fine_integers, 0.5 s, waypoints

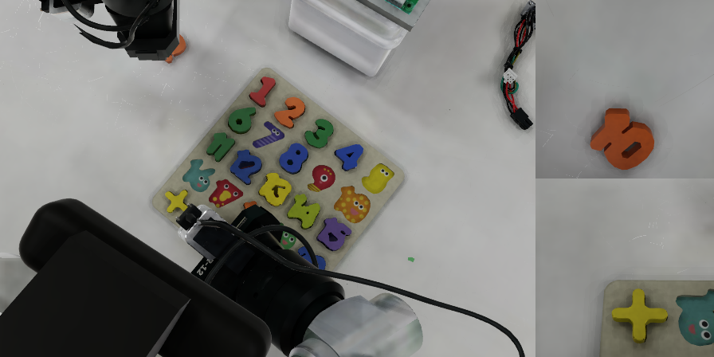R 176 58 32, 10 81 -57, 99 -12 1, 0. L 351 235 73, 0 -1 -100, 83 55 0, 57. Camera 148 -45 826, 15 10 -98, 54 -84 0
17591,5788,3161,-17543,-15634,-9174,0,35142,23512,7315,14848,27603,-78,5676

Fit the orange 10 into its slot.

17529,5736,3014,-17550,-15655,-9156,0,35194,23499,1589,14930,27699,11,5736
